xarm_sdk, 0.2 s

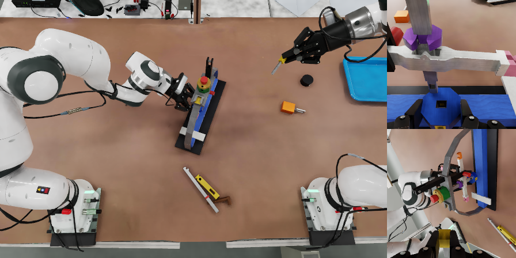R 405 -278 419, -10 83 -55, -36 -55 -75, 16. L 397 17 83, -30 -74 -60, -93 37 1, 49. Camera -88 36 1046, 36 0 -93, -1 -100 0
right.set_servo_cartesian([404.8, -278.1, 419.2, -126.3, 20.6, -7.6])
right.set_gripper_position(153)
left.set_servo_cartesian([397.0, 17.4, 83.1, 179.2, -53.2, -110.8])
left.set_gripper_position(471)

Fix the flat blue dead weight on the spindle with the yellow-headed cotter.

right.set_servo_cartesian([405.0, -278.1, 419.3, -126.3, 20.7, -7.6])
right.set_gripper_position(0)
left.set_servo_cartesian([400.6, -2.2, 80.2, 180.3, -52.8, -110.4])
left.set_gripper_position(84)
